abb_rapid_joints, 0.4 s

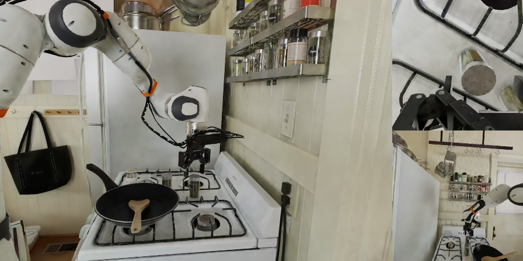R joints 11 28 -10 -106 7 131 -92, 637 15 100, -3 0 -100, -100 3 3, 76. Camera 76 -650 438, 64 75 -18, 77 -64 3
MoveAbsJ [10.8,27.7,-10.3,-105.8,6.7,131.3,-92.0], vmax, fine, tool0;
g_MoveTo 76.1;

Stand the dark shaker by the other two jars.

MoveAbsJ [10.4,31.6,-9.5,-106.9,7.6,137.8,-92.4], vmax, fine, tool0;
g_MoveTo 75.9;
